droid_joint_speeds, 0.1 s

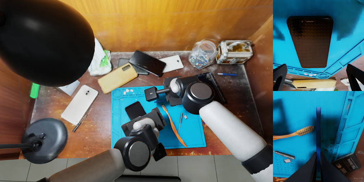R joints -52 5 -52 -53 -33 22 -75, 570 -59 56, 0 0 -100, 98 18 0, 5. L joints -64 29 -85 -93 -42 8 -65, 469 62 69, 28 17 -94, -48 88 1, 89. Camera 373 69 635, 37 2 -93, 2 -100 -1

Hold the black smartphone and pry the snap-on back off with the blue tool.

[0.00, 0.00, 0.00, 0.00, 0.00, 0.00, 0.00, 0.99, 0.00, 0.00, 0.00, 0.00, 0.00, 0.00, 0.00, 0.01]
